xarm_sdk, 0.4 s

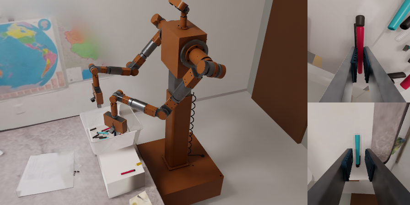R 508 -261 174, -1 1 -100, 1 -100 -1, 21. L 461 62 141, 0 1 -100, 56 -83 -1, 8. Base. Camera 728 1519 1408, -28 -78 -56, -94 34 0
right.set_servo_cartesian([507.6, -261.3, 173.6, -179.6, 0.4, 0.8])
right.set_gripper_position(205)
left.set_servo_cartesian([461.0, 61.7, 140.9, -179.7, -0.1, 33.8])
left.set_gripper_position(79)
base.move(0.0, 0.0, 0.0)

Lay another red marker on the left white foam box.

right.set_servo_cartesian([510.6, -265.6, 221.6, -179.6, 0.0, 0.8])
right.set_gripper_position(200)
left.set_servo_cartesian([460.7, 65.3, 161.8, -179.3, -0.4, 33.9])
left.set_gripper_position(0)
